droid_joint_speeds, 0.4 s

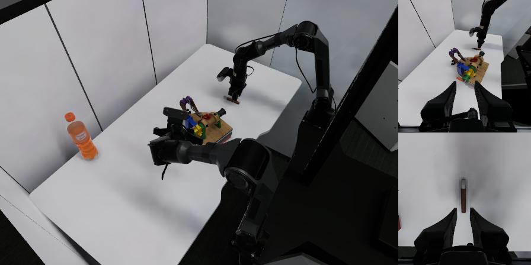R joints 12 114 -69 -2 51 11, 350 -241 45, 0 0 -100, 3 -100 0, 26. L joints 6 91 -58 -64 63 111, 341 165 210, 26 -77 -58, -95 -32 -1, 39. Camera -38 620 937, 36 -51 -78, -82 -57 0

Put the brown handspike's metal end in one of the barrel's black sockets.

[0.00, 0.11, 0.06, -0.01, -0.17, 0.01, 0.75, 0.00, 0.00, 0.00, 0.00, 0.00, 0.00, 0.60]
